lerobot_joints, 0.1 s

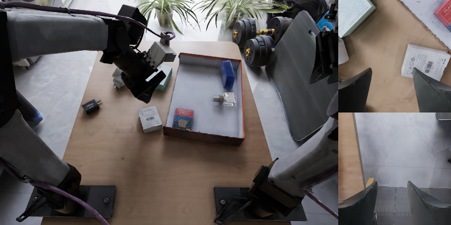R joints -36 89 82 -64 -14 -34, 273 -402 171, 40 0 -92, 0 -100 0, 44. L joints -23 94 63 -38 15 32, 302 72 74, 23 -38 -90, -85 -53 0, 61. Camera -107 -14 547, 58 1 -82, 1 -100 0
{"right_j1.pos": -36.1, "right_j2.pos": 89.5, "right_j3.pos": 82.5, "right_j4.pos": -63.5, "right_j5.pos": -14.1, "right_j6.pos": -33.8, "right_grip.pos": 50, "left_j1.pos": -23.5, "left_j2.pos": 93.5, "left_j3.pos": 63.4, "left_j4.pos": -38.1, "left_j5.pos": 14.7, "left_j6.pos": 31.7, "left_grip.pos": 70}

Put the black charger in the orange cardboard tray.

{"right_j1.pos": -36.1, "right_j2.pos": 89.5, "right_j3.pos": 82.5, "right_j4.pos": -63.5, "right_j5.pos": -14.1, "right_j6.pos": -33.8, "right_grip.pos": 52, "left_j1.pos": -8.8, "left_j2.pos": 85.3, "left_j3.pos": 56.5, "left_j4.pos": -40.5, "left_j5.pos": 23.6, "left_j6.pos": 45.2, "left_grip.pos": 70}
